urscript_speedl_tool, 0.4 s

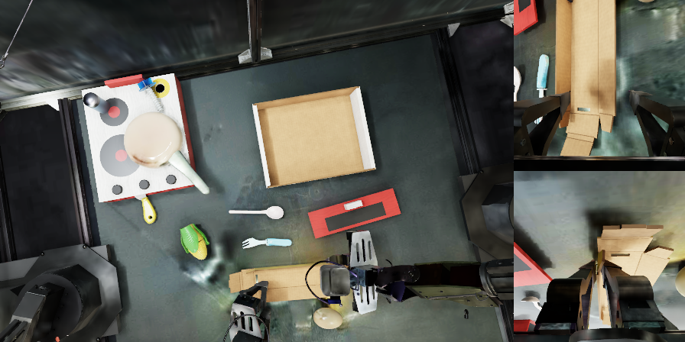R 156 752 -143, -49 87 -3, 6 0 -100, 2. L 20 740 -213, 43 79 44, 7 46 -89, 63. Camera 767, 0 100 7, 100 0 0

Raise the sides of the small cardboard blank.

speedl(in_tool([0.000, 0.000, 0.000, 0.00, 0.00, 0.00]), a=5) # right
rq_move(255) # right
speedl(in_tool([-0.003, -0.027, 0.004, 0.00, 0.00, 0.00]), a=5) # left
rq_move(0) # left
